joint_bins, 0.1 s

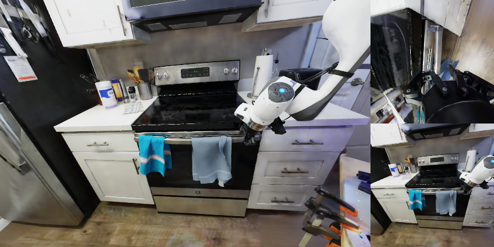R joints -23 13 23 -142 -93 153 39, 514 -33 -55, 40 -40 -82, -60 57 -57, 48. Camera 302 570 343, 64 -62 -45, -72 -69 -8

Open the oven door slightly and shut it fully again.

128 130 127 129 126 128 129 138
